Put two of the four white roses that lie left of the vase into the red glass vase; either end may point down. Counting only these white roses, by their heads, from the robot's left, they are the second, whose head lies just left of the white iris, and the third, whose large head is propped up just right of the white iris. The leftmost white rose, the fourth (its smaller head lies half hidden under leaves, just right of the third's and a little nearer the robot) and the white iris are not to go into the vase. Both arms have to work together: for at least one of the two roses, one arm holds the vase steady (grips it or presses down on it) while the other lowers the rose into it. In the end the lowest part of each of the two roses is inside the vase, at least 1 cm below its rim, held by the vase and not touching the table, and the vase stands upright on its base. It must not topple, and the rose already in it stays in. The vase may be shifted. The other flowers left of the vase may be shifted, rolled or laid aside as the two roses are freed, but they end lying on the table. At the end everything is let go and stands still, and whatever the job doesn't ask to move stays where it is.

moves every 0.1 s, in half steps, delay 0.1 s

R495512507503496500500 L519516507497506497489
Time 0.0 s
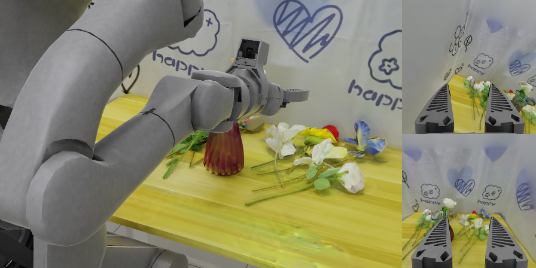C529 R537610498541534585591498458119e451572358 L420610550541536583590470468119e364571398

R489522515504490499500 L539534514495510494489
R487524519504488499500 L554542520494514492474e462566561
R486522520506488500500 L558542522494516492480e452566570
R486522520506488500500 L559544523495518494491
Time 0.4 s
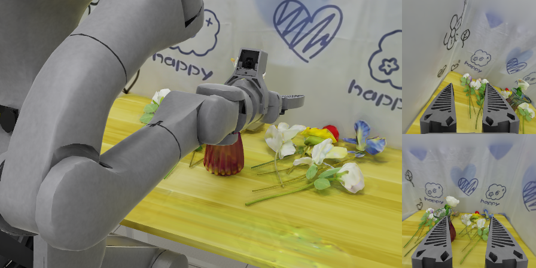C529 R535615501534532588593499464119e453574359 L428618553550538578586464463085e361580405

R493514514504492499500 L538526517496510495500
R492516515504490499500 L538526517496510495480
R486522520506486500500 L550538518495512494480e481542561
R484528524507486499500 L558546522494516492490e481548574
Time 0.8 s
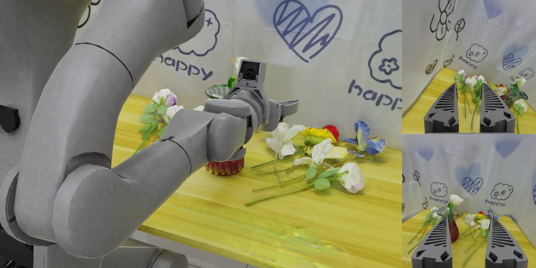C529 R533620504528529592596500471119e456578359 L437626556557539572581459458064e358589416

R491518518506490498500 L537530516495512497500
R490518516506490500500 L538528517495510497480
R486524520506486500500 L550536518492512494480
R485530523507484499500 L559544520489516493491
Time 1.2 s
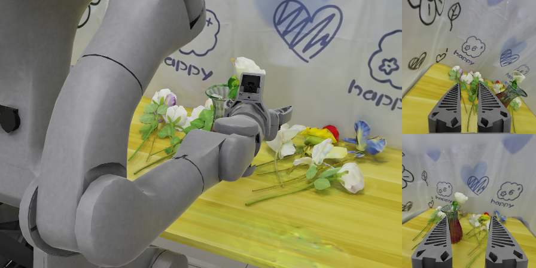C529 R530625507520526594598500479119e460582361 L445633559564541565576455453043e357596427

R491518518506490498500 L540526516493510495500
R491518518504490499494 L541526518493510495491
R485524523506486500494 L553536516489514496491
R482530526508484501500 L559542520486516496495
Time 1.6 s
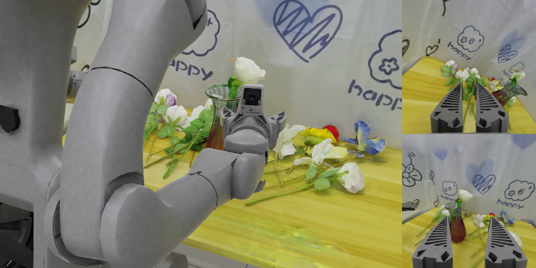C529 R527631511512523597599501488112e465587363 L454641562570543557571449451034e359602438

R493516516507490499500 L540522516492510496500
R491516518506490498500 L539522514492508496493
R485524523507486499500 L553534513486512496493
R481532527507484499500 L561542516485516497500
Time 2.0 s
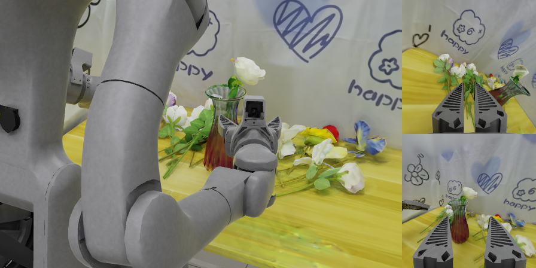C529 R525636514504519598600500496112e470592367 L463648565575546547566444450027e362607450

R487516519506490500500 L539522514492510496500
R489514518506492500500 L537520516490508498494
R484520521506488500500 L551534514485512497494
R484526524506486500500 L561538519483516499500
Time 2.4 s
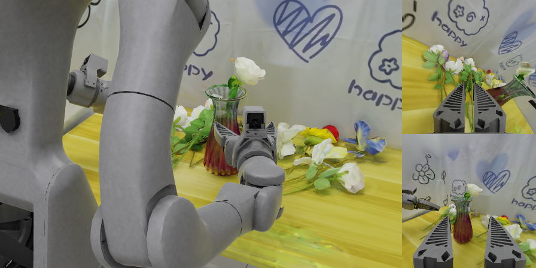C529 R522641517496516599600500504112e475597371 L472655567579549537561438451021e365609463

R491512518506490500500 L537520516490510498500
R492508515506492500500 L534516516492508499494
R490510513504492499500 L539524512489508499494e506492566
R490512513503492500500 L539522514489508499500e504488570
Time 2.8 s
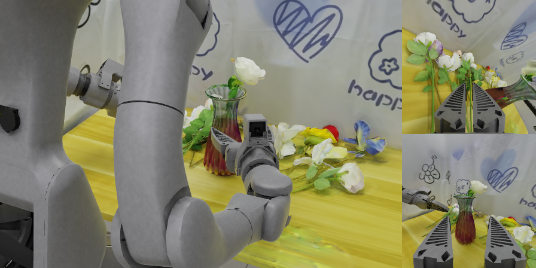C529 R521646520490514598599500510112e479600375 L482661569582551525556433452015e369609478

R492508512503494500500 L524522519493506501500
R492504509503496500500 L523514515494506500500
R495500507 L516504510
R494502505503496500500 L511504509497502497500
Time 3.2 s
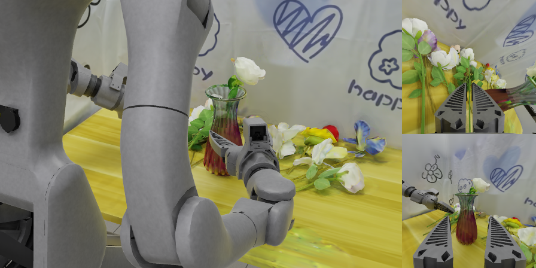C529 R520647522487513598599500513112e480602378 L485664571583551521555431453015e371607486

R492504506 L512508505496504498500
R494502508503496500500 L511508507
R494500508 L509504508497502500500
R495500507503496500500 L508508504e495490525
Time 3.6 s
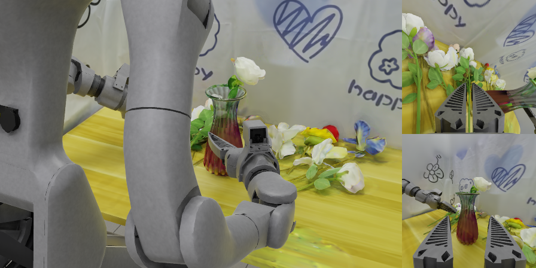C529 R519648522486512598599499514112e481603379 L487665572584551518553429454015e371606490

R494502505 L508508504498502501500e494488526
R494502505 L503510510498502501500
R495500504 L505504509
R497498503 L504498505
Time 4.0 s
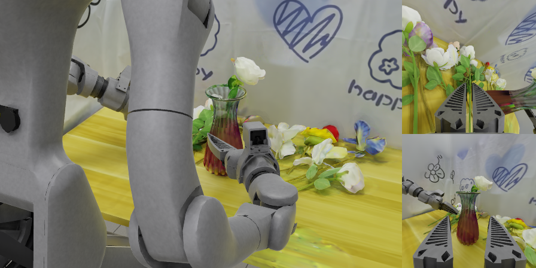C529 R519649523485512598599499515112e482603380 L489667572584552516553429454015e371605493

R497496503 L501496502
R495496504
R494496502
R496498501
hold
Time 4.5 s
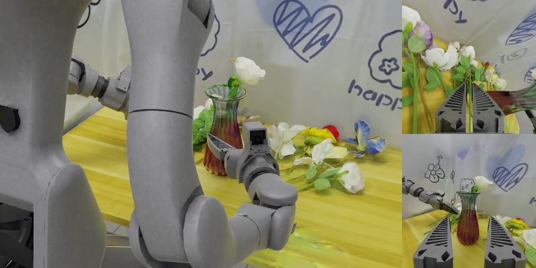C529 R518649523484511598599499516112e482604381 L489667572584552516553429454015e372605495

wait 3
R497502521501498502493 L515506508497504500500
R492504541501498502493 L529512515492508499500
R491504560500498500494 L532512522493510501500
R489510570 L530512527494510500500
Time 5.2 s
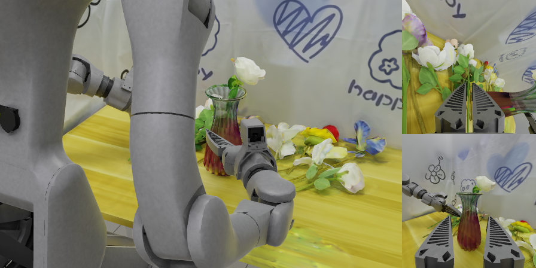C529 R516649532482510598598500518104e483606386 L495669573585551508549425455015e375602502

R496506548 L517506520
R498506538502500499494 L514508522497502503500
R497510542500500500494 L522516513496504501500
R496506545500502500491 L526512512496506501500
